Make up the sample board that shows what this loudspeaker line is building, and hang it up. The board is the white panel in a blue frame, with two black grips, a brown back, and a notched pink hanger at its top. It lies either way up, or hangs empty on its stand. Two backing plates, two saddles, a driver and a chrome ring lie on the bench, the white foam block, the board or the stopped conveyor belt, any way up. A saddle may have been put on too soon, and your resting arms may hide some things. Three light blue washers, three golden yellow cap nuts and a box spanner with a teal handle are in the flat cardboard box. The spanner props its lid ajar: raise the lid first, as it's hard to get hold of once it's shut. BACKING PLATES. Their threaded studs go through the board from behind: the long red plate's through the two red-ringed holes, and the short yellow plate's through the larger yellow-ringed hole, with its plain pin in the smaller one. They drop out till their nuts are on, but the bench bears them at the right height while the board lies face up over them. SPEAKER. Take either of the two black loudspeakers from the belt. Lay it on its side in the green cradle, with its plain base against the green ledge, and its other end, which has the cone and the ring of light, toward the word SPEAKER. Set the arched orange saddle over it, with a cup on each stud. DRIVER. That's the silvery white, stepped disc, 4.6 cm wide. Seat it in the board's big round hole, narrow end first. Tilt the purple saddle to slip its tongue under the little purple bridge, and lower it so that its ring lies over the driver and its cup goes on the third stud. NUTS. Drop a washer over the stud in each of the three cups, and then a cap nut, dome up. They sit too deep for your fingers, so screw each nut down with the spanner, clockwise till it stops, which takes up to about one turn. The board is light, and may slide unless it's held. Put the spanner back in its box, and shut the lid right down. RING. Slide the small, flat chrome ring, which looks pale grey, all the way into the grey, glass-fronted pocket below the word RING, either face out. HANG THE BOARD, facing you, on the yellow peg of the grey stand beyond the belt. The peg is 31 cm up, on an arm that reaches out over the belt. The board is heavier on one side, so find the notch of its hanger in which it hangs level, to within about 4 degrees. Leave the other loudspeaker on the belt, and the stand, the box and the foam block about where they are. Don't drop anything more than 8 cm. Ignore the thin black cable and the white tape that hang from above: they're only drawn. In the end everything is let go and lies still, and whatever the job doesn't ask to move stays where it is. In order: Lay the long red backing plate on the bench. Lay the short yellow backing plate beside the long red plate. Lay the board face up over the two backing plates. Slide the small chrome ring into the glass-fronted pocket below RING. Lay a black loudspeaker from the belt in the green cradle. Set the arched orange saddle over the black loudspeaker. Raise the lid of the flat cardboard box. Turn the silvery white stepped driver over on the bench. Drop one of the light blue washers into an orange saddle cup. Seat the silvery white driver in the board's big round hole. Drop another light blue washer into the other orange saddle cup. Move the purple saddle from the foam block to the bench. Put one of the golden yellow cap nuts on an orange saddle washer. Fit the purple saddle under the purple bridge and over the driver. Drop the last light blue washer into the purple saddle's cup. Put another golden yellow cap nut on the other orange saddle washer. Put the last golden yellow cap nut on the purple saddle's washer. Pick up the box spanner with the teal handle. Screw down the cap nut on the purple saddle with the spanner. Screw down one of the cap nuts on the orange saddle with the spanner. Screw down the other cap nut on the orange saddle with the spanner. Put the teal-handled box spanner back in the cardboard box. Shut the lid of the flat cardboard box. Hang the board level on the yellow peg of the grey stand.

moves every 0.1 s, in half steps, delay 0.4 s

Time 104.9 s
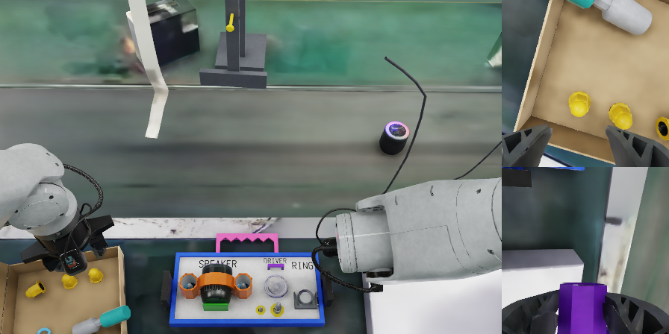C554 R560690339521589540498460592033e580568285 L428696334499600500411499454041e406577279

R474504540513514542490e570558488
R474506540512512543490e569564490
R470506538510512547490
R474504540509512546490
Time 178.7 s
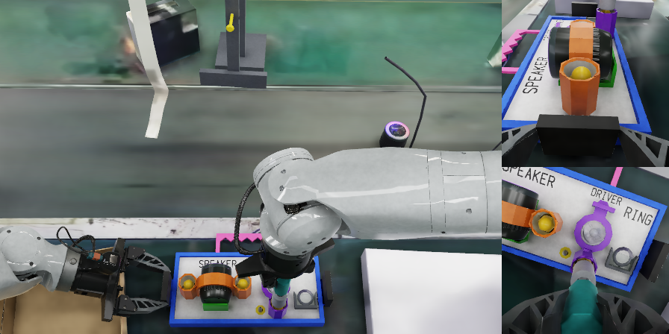C554 R516677316500600501596500529024e588586298 L465706325587550498499500400056e391608283

R501514501
R501510499
R501504499
hold
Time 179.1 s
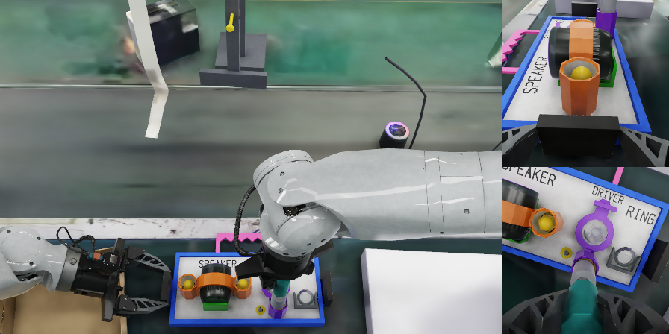C554 R516679316500600500596500529024e587586299 L465706325587550498499500400056e391608283

hold
hold
R500502500
R500504500
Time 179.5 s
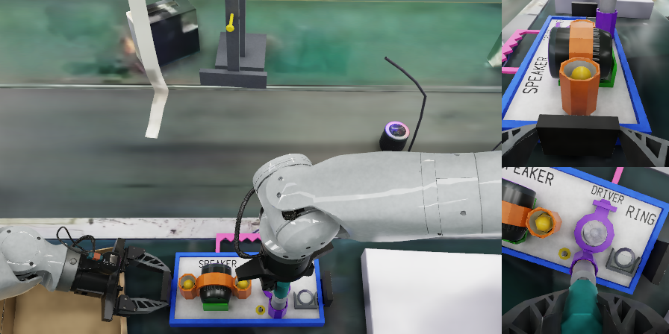C554 R516680316500600500596500529024e586585299 L465706325587550499499500400056e391608283

R500506500499520499500
R501506499499540499500
R503504500499556499500
R506502500500564497500
R506504500501566499500
R503504500501566499500
R503504500501566499500
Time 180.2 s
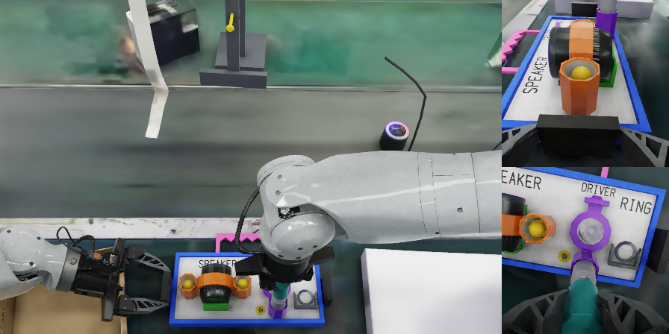C554 R516681315500600499600500509024e586585299 L465706325587550498499500400056e391608283

R503506500501566499500
R504508502501566499500
R504510502500568497500
R504510499500568497500
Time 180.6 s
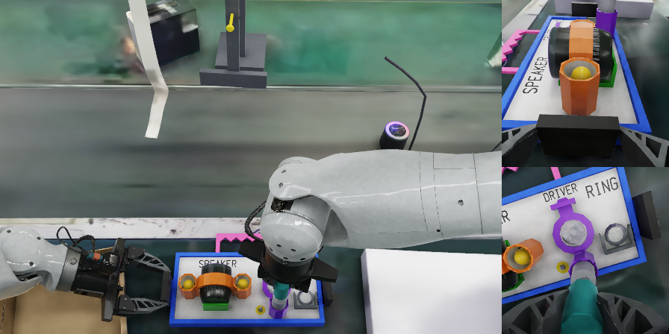C554 R517682315500600500592499461024e586584298 L465706325587550498499500400056e391608283

R506510497500566497500
R504510496500566500500
R503510495500566500500
R502508493499566499500e473454484
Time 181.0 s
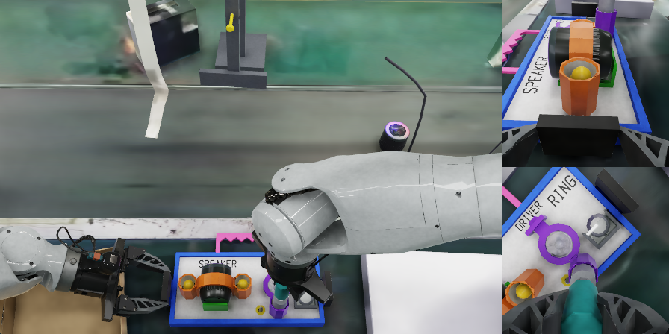C554 R517683316502600500562499421024e587586299 L465706325587550499499500400056e391608283

R506506495500566497500
R509506498500570497500
R509508495500576497500e455442476
R509508495499578496500e437430468
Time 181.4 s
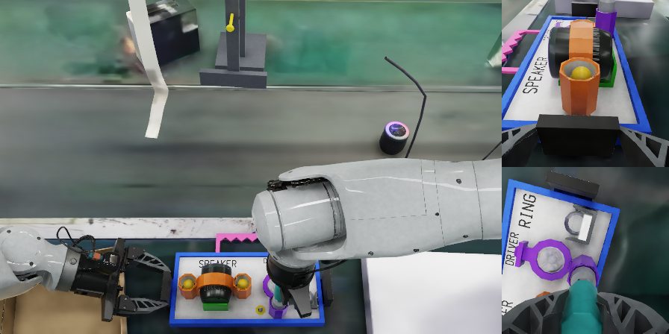C554 R517685315501600500517499401024e588588300 L465706325587550499499500400056e391608283

R510508496500582494500e424426463
R512506495500580494500e426436465
R512506495500576494500
R510506494500568494500
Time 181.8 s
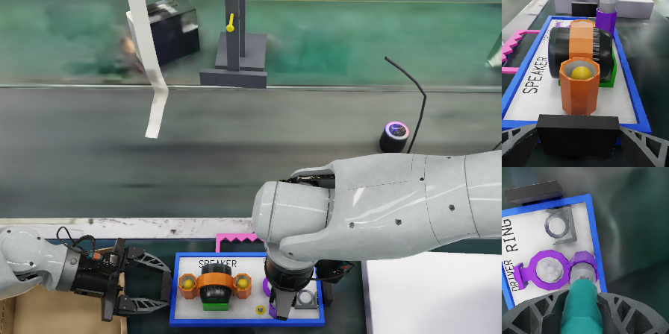C554 R516685315499600499473499404024e581578296 L465706325587550499499500400056e391608283

R507506496499566496500
R506504497500566497500e471486488
R504506496500566497500e482494495
R503506495499566499500
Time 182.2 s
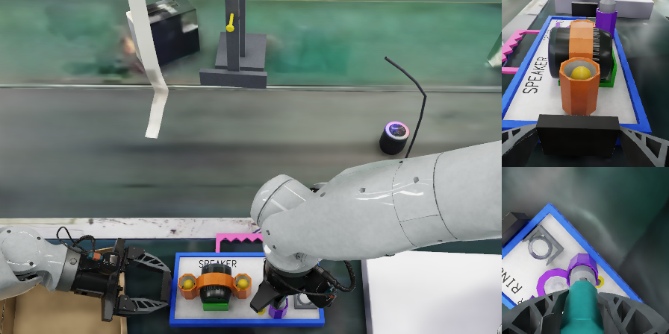C554 R516686315500600499425499433024e568567290 L465706325587550498499500400056e391608283

R503504497499566499500
R503504497500566497500
R503504497500566497500e500504506
R504504499500566497500e512508511
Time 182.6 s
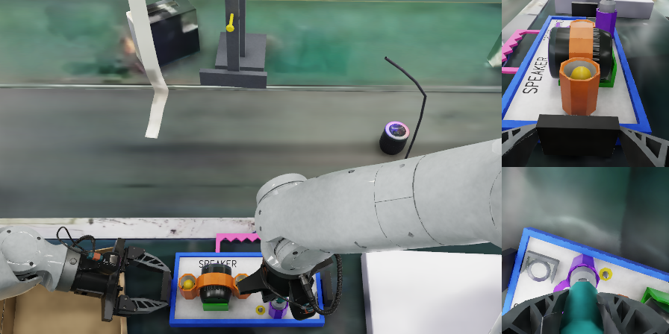C554 R516687315500600499403500477024e562563287 L465706325587550498499500400056e391608283

R501502499499568499500
R501502499499568499500
R501502499500566497500
R501502499501566499500e519514515
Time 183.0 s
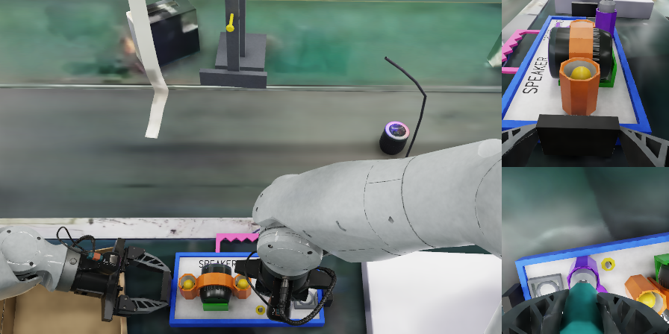C554 R516687315500600499404501527024e559562286 L465706325587550498499500400056e391608283

R501502499501566499500e529518520
R499502496499566501500
R499502496499566499500
R500502497499566499500
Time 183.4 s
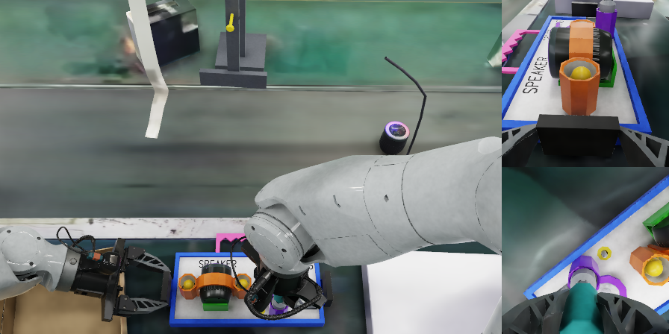C554 R516687315500600499429501570024e560563287 L465706325587550498499500400056e391608283

R500502497499566499500e527520519
R499502499500558500500e525518516
R499502499500550500500
R499500501501534501500
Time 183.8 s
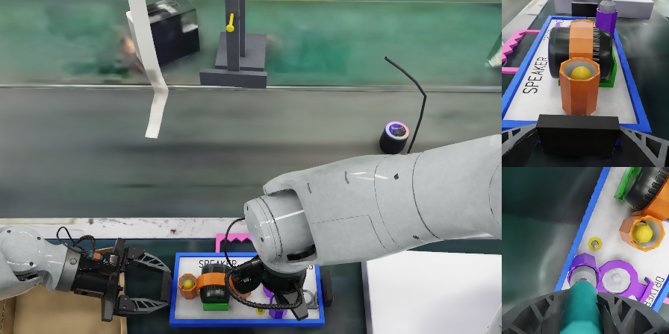C554 R517687315501600499471501596024e564566290 L465706325587550498499500400056e391608283

R497500503501522501500
R498500504500512500500e485490492
Re485490492
hold
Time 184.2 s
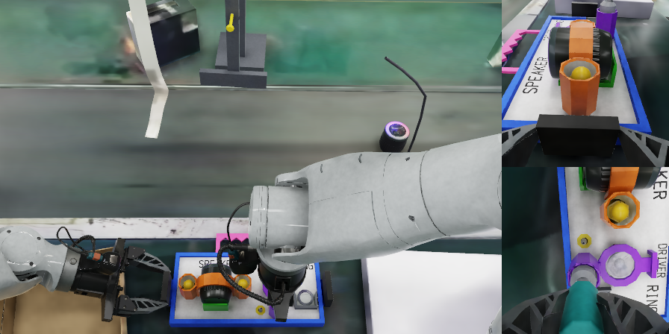C554 R517687315500600499511501599024e567568292 L465706325587550498499499400056e391608283

hold
hold
R500500500503514500500
R500500500503526500500
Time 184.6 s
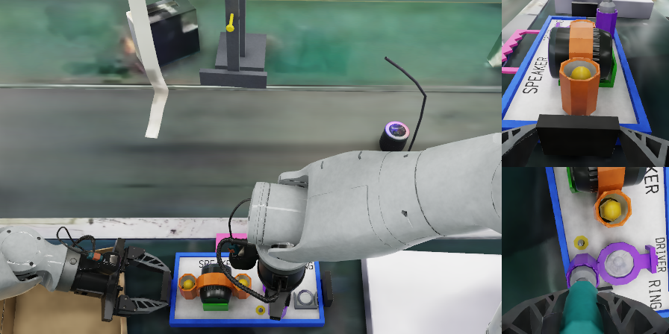C554 R516687315500600499518501598024e565567291 L465706325587550498499499400056e391608283

R500498500500528500500
R500500500500530500500
R500500503500524500500e474486486
R500500503501516499500e475486487
R501498501501508499500
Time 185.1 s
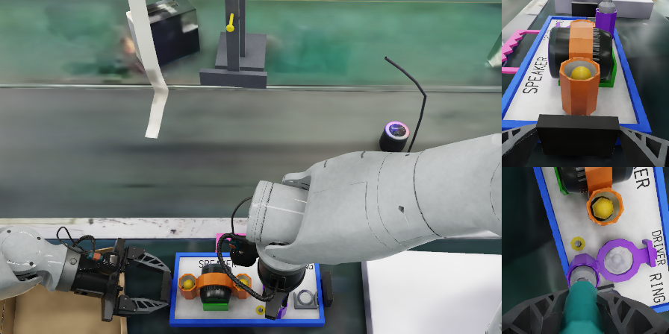C554 R516687315500600500530500595024e564566290 L465706325587550498499499400056e391608283

hold
hold
hold
hold
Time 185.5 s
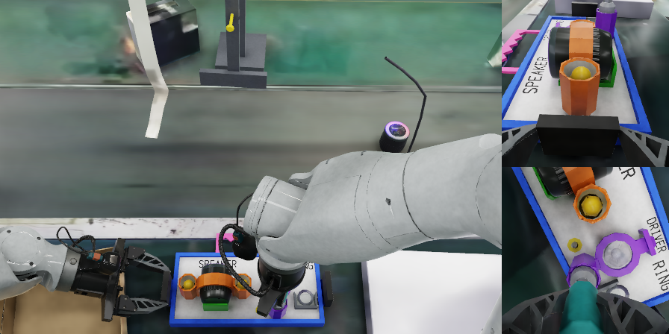C554 R516687315500600500545500589024e561564289 L465706325587550498499499400056e391608283

hold
hold
R500500500500500500520
R500500500500500500520
R500500500500500500514
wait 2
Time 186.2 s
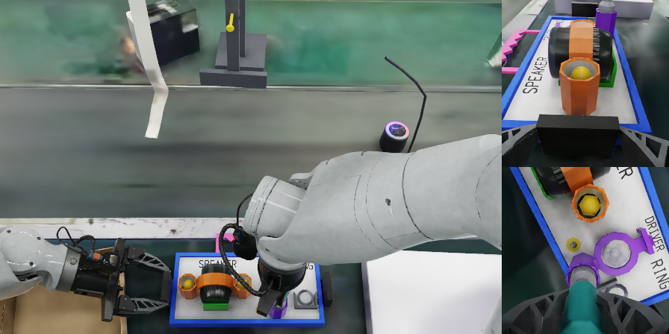C554 R516687316500600500545500589027e560564288 L465706325587550498499499400056e391608283

hold
hold
R501500499499474499500
R504500499499450499500
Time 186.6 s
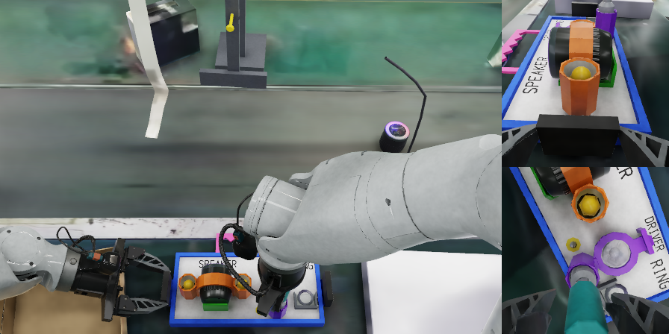C554 R516687316500600500545500589044e561564289 L465706325587550498499499400056e391608283

R503502495496434498500
R505502493496424498500
R503502492494420500500
R502500493494418500500
R500500497497418500500
R500500500500420500500e514508506
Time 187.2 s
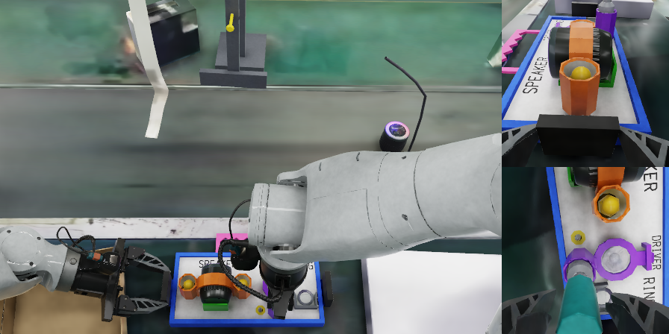C554 R518687316502600500507499600044e565566291 L465706325587550498499499400056e391608283

R501500499499420501500e522514510
R495502494494420503500
R496502496496420501500
R497502497499418501500
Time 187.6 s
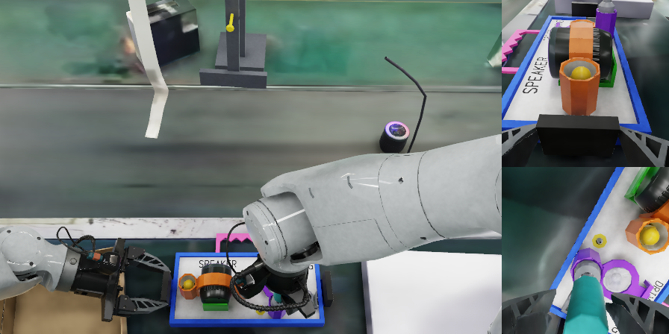C554 R518687316503600500448502585044e566567291 L465706325587550498499499400056e391608283

R500500497497418500500e528520513
R500500497497420500500e537528518
R492502497497432503500
R492502497498440504500
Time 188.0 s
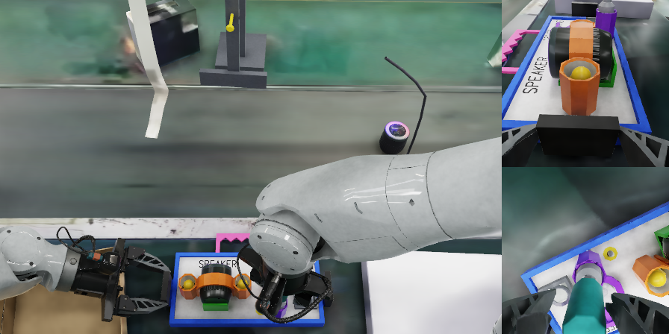C554 R518687316502600499408502540044e569569292 L465706325587550498499499400056e391608283

R490502498498456504500
R489502499500472506500
R490500501500486503460e516516509
R496500498499496501460e512512508
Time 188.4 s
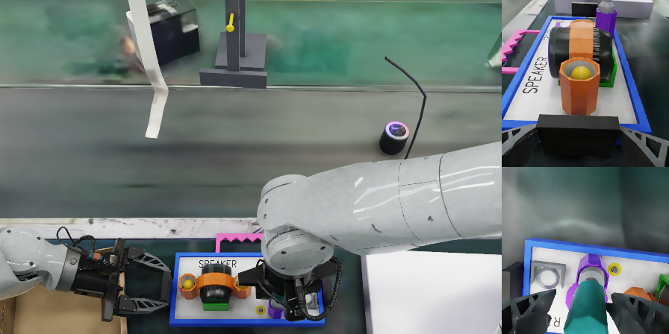C554 R518687316503600500401503486044e573572294 L465706325587550498499499400056e391608283

R496502498499500501469
R497502500499502501477
R497500500500502500477
R499500499500500500477
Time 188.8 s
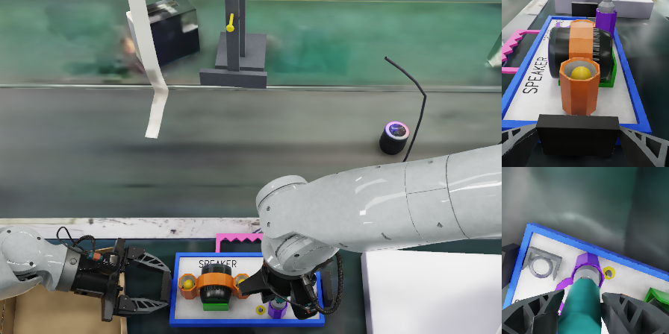C554 R517687316501600500405501468028e576574295 L465706325587550498499500400056e391608283

hold
hold
hold
hold
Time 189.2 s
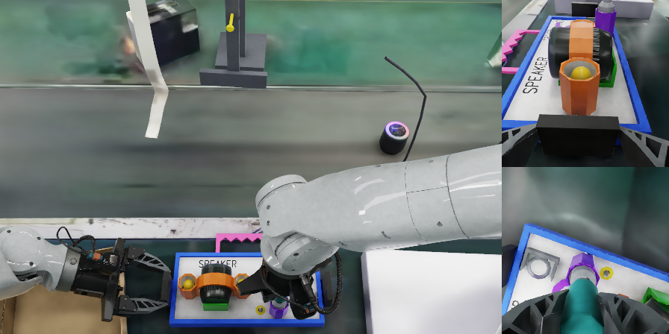C554 R516687316500600500405500469024e576574295 L465706325587550498499500400056e391608283

R500500500500520500507
R501502499500538500500
R506502500501552499500
R506502500500560497500
R504502499500562497500e508514509
R506502500500562497500e515520514
R503504497499564499500
